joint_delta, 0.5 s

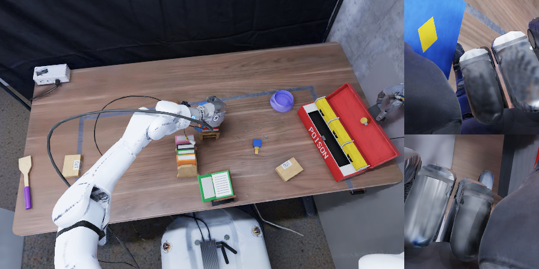R joints -34 -61 3 -62 -43 17 59, 511 -672 154, -29 -3 -96, -78 58 22, 54, tips -57 -134 241, -55 -199 241, -25 -147 137, -3 -149 134, 15 -155 126. L joints 0 30 64 -84 114 -41 17, 646 -41 134, 82 -1 -57, -1 -100 0, 64, tips -79 131 229, -83 210 228, -35 153 129, -16 156 127, 5 164 120. Camera 117 77 1038, 43 -8 -90, -18 -98 0

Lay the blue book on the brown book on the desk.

R500500500500500500500501t500500500 L485512480491475469483457i500500500
